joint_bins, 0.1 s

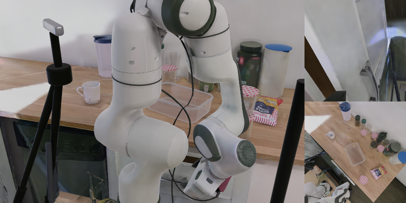R joints -17 -3 -34 -171 73 135 27, 248 -100 -80, 49 51 -71, -87 30 -39, 82. Camera -612 -202 620, 87 24 -43, 27 -96 0

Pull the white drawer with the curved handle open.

130 136 129 133 141 123 120 255
